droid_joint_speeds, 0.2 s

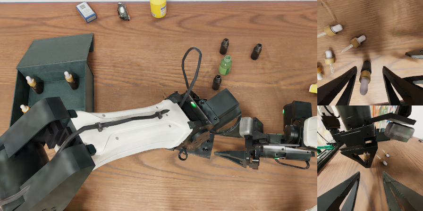R joints -7 106 29 -13 -75 -89, 225 -112 62, 12 96 -25, 99 -12 -1, 49. L joints -55 108 68 -41 -7 -44, 226 -38 50, 19 -5 -98, -19 -98 2, 56. Camera 6 -4 711, 44 7 -90, 5 -100 -5

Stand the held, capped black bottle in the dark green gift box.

[0.00, 0.00, 0.00, 0.00, 0.00, 0.00, 0.45, -0.02, -0.01, 0.00, 0.01, -0.03, -0.02, 0.38]
